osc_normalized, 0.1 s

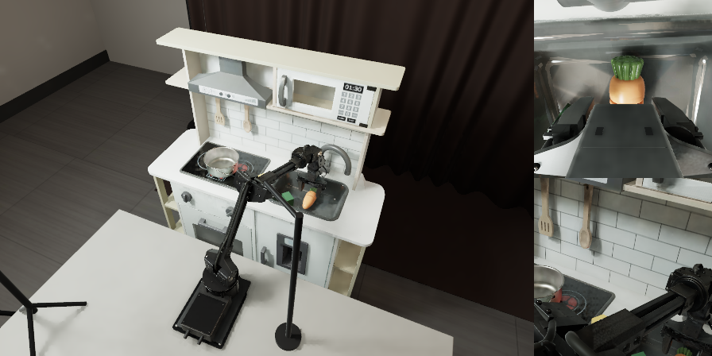R 376 -144 -3, -2 0 -100, -9 -100 0, 49. Camera -436 -312 818, 68 27 -68, 37 -93 0

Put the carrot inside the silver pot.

[-0.007, 0.001, -0.012, 0.003, 0.008, 0.001, -0.98]
